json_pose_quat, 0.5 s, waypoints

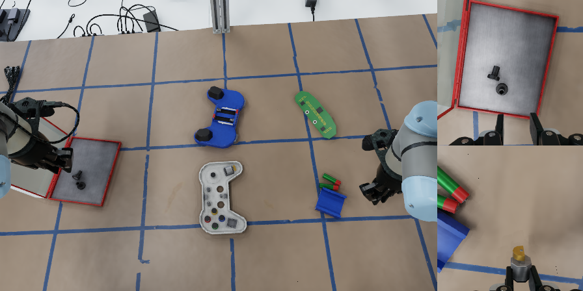R 352 -377 57, -19 -6 -98, 18 -98 3, 19. L 441 404 152, 0 0 -100, 1 -100 0, 30. Camera 171 -12 823, 42 4 -91, -3 -100 -6
{"right": {"position": [0.352, -0.377, 0.057], "rotation": [0.024, 0.991, 0.089, -0.096], "gripper": 0.019}, "left": {"position": [0.441, 0.404, 0.152], "rotation": [0.000, -1.000, -0.003, 0.001], "gripper": 0.030}}

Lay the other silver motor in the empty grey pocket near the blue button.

{"right": {"position": [0.352, -0.378, 0.070], "rotation": [0.008, 0.988, -0.147, -0.045], "gripper": 0.000}}
